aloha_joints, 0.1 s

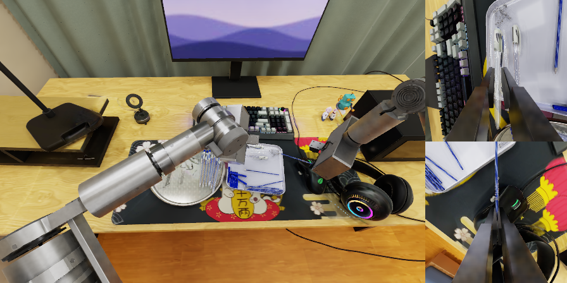R joints 148 -86 -105 -63 21 112 -38, 564 -236 62, 10 9 -99, 80 -60 3, 1. L joints -134 -106 147 -56 -25 63 47, 644 -39 54, 34 -41 -85, -90 13 -42, 8. Camera 287 71 567, 58 0 -81, 1 -100 0
[-2.347, -1.857, 2.559, -0.981, -0.440, 1.092, 0.814, 0.10, 2.585, -1.496, -1.829, -1.107, 0.365, 1.963, -0.668, 0.01]

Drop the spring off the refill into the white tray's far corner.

[-2.343, -1.852, 2.584, -0.966, -0.455, 1.051, 0.793, 0.00, 2.630, -1.523, -1.871, -1.065, 0.323, 1.988, -0.664, 0.00]
